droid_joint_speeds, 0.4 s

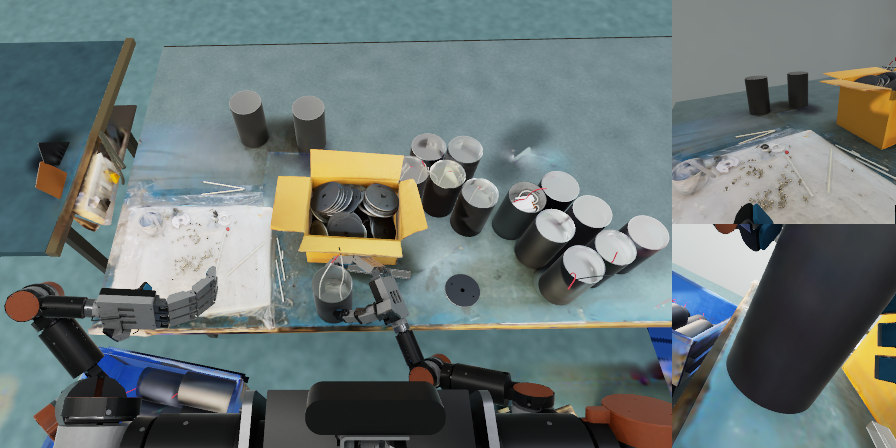R joints 120 -101 1 46 -89 -63 9, 377 46 105, -14 89 -42, -97 -3 25, 105, tips -101 -44 147, -140 -169 143, -113 -188 139, -83 -203 138. L joints -97 -54 -134 91 -121 -130 -47, 388 482 192, 94 0 -34, 11 -95 30, 144, tips -104 35 147, -157 205 127, -127 221 126, -95 235 127. Camera -18 33 1232, 48 2 -88, 0 -100 -2

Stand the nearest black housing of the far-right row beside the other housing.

[-0.01, 0.16, 0.04, 0.18, -0.02, 0.02, -0.03, 0.23, 0.000, 0.000, 0.000, 0.000, 0.000, 0.000, 0.000, 0.000, 0.000, 0.000, 0.000, 0.000, 0.00, 0.00, 0.00, 0.00, 0.00, 0.00, 0.00, 0.00, 0.000, 0.000, 0.000, 0.000, 0.000, 0.000, 0.000, 0.000, 0.000, 0.000, 0.000, 0.000]
